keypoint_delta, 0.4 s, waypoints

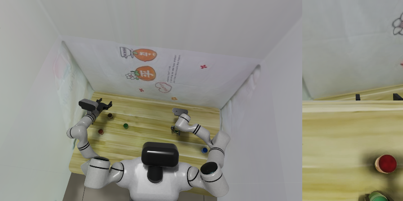R 184 1246 362, 2 99 14, 99 0 -15, 35. L -293 1042 487, 23 57 79, 95 2 -30, 64. Camera 1280, 0 90 43, 100 0 0

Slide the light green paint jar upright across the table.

R399500474506500499493500502
